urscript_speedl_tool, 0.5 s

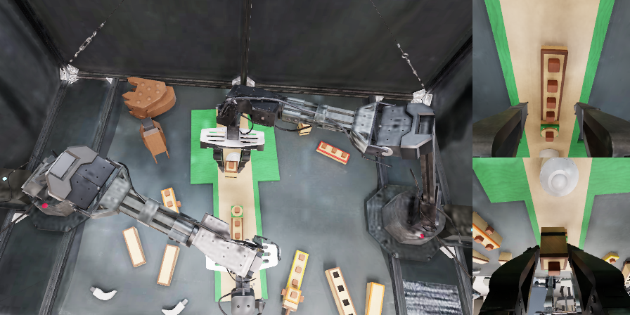R -3 746 333, -3 96 -29, 100 2 -4, 31. L 17 791 140, -2 96 27, -100 -1 -6, 47. Camera 867, 1 90 44, 100 -1 0

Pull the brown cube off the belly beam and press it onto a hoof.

speedl(in_tool([-0.033, -0.107, 0.083, -0.06, 0.00, -0.12]), a=5) # right
rq_move(255) # right
speedl(in_tool([0.000, 0.000, 0.000, 0.00, 0.00, 0.00]), a=5) # left
rq_move(62) # left
